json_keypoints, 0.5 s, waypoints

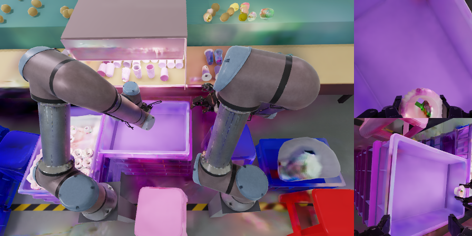R 458 -173 4, 8 62 -78, 0 78 62, 87. L 479 168 -100, 4 4 -100, -80 60 -1, 58. Camera -150 -45 937, 51 -1 -86, -6 -100 -2
{"right": {"points": [447.4, -247.9, 97.0, 457.4, -215.2, -29.9, 457.7, -131.3, 37.1]}, "left": {"points": [474.4, 163.2, 19.9, 447.9, 191.5, -100.2, 510.1, 145.1, -99.7]}}

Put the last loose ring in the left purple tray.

{"right": {"points": [446.9, -247.4, 97.0, 457.0, -214.8, -30.0, 457.4, -130.7, 37.2]}, "left": {"points": [469.8, 167.2, 26.7, 458.8, 183.0, -93.2, 488.8, 160.6, -93.0]}}
